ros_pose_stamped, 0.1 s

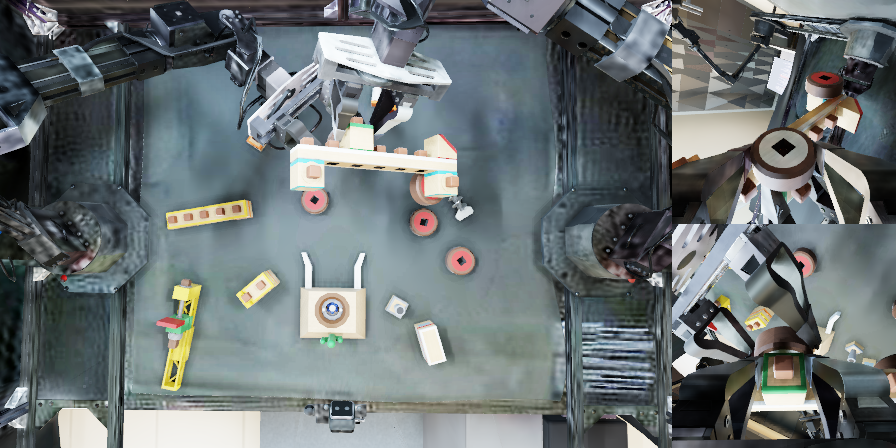R 135 -14 256, -51 35 -79, -1 -92 -40, 31. L 122 -4 231, -68 -73 -3, 71 -64 -28, 47. Camera -1 1 700, 4 2 -100, 1 -100 -2
right_pose: {position: {x: 0.1345, y: -0.0138, z: 0.2558}, orientation: {x: -0.944, y: -0.051, z: 0.259, w: 0.197}}
right_gripper: {position: 0.0308}
left_pose: {position: {x: 0.1220, y: -0.0038, z: 0.2310}, orientation: {x: 0.611, y: 0.379, z: -0.670, w: 0.184}}
left_gripper: {position: 0.0467}

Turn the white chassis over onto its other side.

right_pose: {position: {x: 0.1311, y: -0.0189, z: 0.2689}, orientation: {x: -0.943, y: -0.064, z: 0.254, w: 0.206}}
right_gripper: {position: 0.0000}
left_pose: {position: {x: 0.1207, y: -0.0040, z: 0.2333}, orientation: {x: 0.611, y: 0.378, z: -0.671, w: 0.185}}
left_gripper: {position: 0.0071}
